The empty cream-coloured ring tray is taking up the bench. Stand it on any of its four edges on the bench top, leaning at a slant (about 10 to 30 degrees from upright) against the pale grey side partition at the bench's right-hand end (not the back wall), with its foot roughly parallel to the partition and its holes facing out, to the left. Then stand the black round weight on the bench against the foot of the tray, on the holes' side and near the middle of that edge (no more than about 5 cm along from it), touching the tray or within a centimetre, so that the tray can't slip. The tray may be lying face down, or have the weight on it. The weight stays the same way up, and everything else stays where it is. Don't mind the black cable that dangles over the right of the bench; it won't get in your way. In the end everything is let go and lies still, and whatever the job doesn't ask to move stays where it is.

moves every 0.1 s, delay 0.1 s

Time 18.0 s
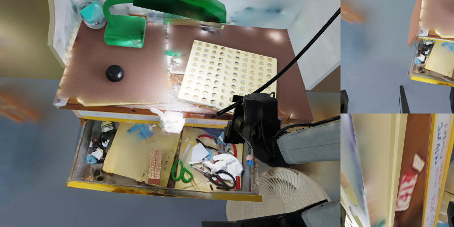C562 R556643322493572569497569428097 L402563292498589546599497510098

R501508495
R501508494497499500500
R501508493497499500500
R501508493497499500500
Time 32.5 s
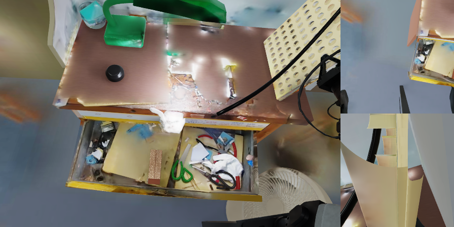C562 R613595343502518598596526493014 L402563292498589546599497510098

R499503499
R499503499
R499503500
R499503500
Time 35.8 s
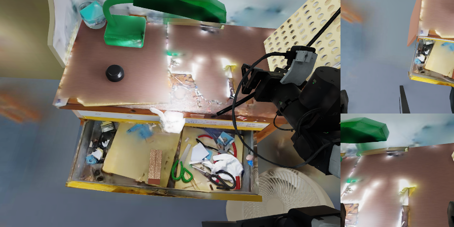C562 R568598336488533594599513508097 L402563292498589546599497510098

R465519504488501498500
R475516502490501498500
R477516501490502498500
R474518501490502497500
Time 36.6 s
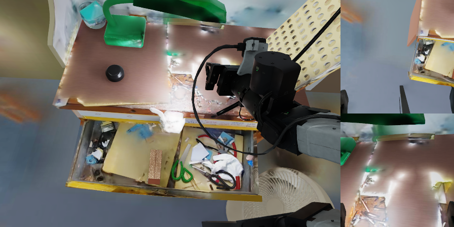C562 R546602340484543589599509513097 L402563292498589546599497510098

R465520501489501495500
R474518498490500496500
R477519497490501496500
R475519497490502495500
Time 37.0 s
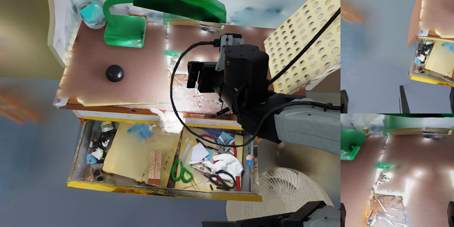C562 R534604342483548586598507516097 L402563292498589546599497510098

R466520500490501495500
R473519496491501495500
R477520496490501495500
R476520497490502494500
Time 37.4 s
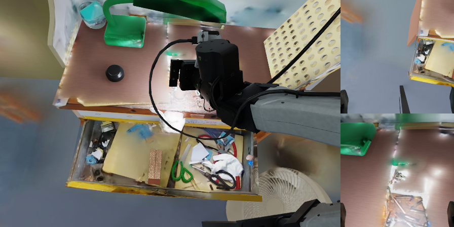C562 R523605344482552583598506518097 L402563292498589546599497510098

R467521498490501494500
R475520495491501494500
R477521493490501493500
R477522495490501493500
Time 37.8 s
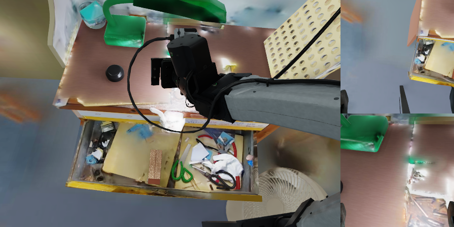C562 R512607345481556581598504520097 L402563292498589546599497510098

R468522497490500493500
R477522493491500493500
R478523492491501492500
R477524493490501492500
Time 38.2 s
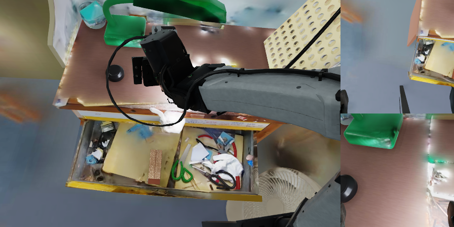C562 R500609347480560578597503522097 L402563292498589546599497510098

R468523496490500492500
R478522492491500492500
R480524491491501491500
R479526491491501491500
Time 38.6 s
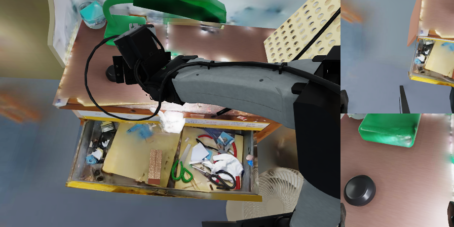C562 R489611348480563575597502525097 L402563292498589546599497510098

R472526494491500491500
R480525491491500491500
R486524489491501491500
R491523490492501491500
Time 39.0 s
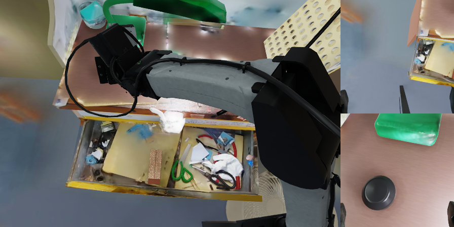C562 R478613349479566572596500527097 L402563292498589546599497510098

R491522491493501492500
R493523490493501492500
R496523489493501492500
R498521490494502492500
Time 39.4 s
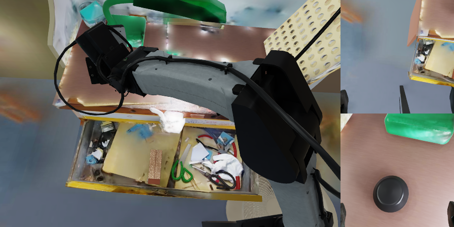C562 R472615349480568570596499528097 L402563292498589546599497510098

R499520491494502492500
R499519491494501492500
R500519491494501492500
R500520490495501493500
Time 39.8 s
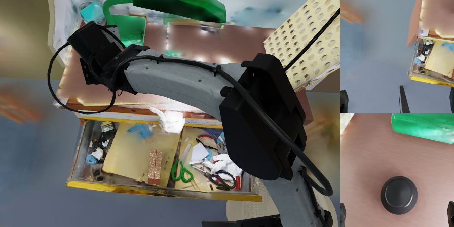C562 R469615349480569569596499529097 L402563292498589546599497510098

R503520490495501493500
R505519489495502493500
R506518490495502493500
R506516491496502494500
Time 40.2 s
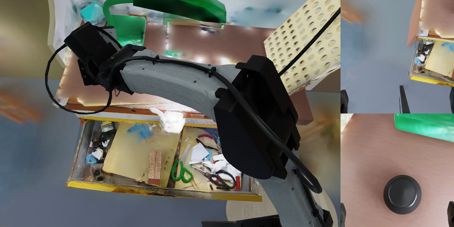C562 R467616349480570568596498529097 L402563292498589546599497510098

R507516491496502494500
R507517491496502494500
R506515492496502494500
R505512495497501496500
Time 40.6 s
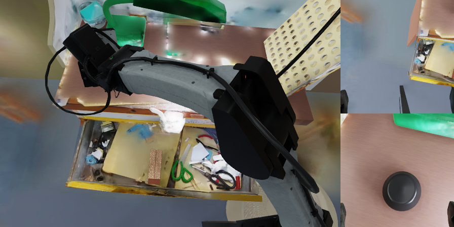C562 R468618348483572567596496529097 L402563292498589546599497510098

R504505498
R503499500
R501498501
R501498501
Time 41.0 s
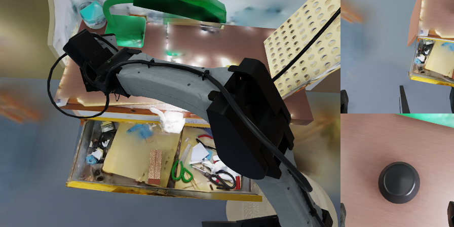C562 R469621347485574566596494528097 L402563292498589546599497510098

R501497501
R501498501
R501498501
R501498501
R500498500
R500498500
hold
R499507509
R498514516
R496515516
R495520518500499500494
R494521516500499500494
R491518515
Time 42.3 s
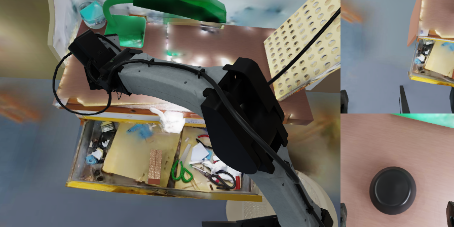C562 R470624350487574566596493526093 L402563292498589546599497510098

R491514512
R491512511500497501500
R492511510500497501500
R492511510500497501500
